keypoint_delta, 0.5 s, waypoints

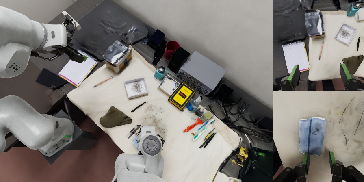R 57 956 7, 0 100 0, 67 0 74, 46. L -247 603 388, 30 90 32, 72 1 -70, 87. Camera 987, 0 94 33, 100 0 0

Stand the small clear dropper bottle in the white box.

R518445505495500498502501504 L500500500
